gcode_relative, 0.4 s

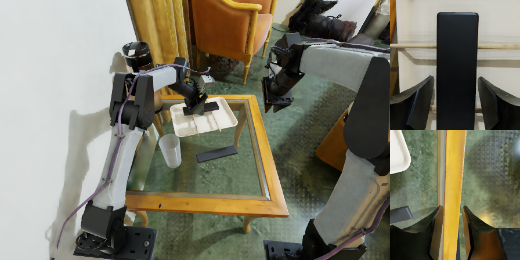R 431 -200 141, 49 4 -87, 9 -100 0, 28. L 549 64 37, 24 -66 -72, -95 -32 -2, 61. Camera -88 -2 567, 68 11 -73, 10 -99 -5

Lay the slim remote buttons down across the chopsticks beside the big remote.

T1 G91 G1 X0.0 Y0.0 Z0.0 A0.0 B0.0 C0.0 S27.8
T2 G91 G1 X-1.0 Y2.8 Z7.3 A0.0 B0.0 C0.0 S62.1
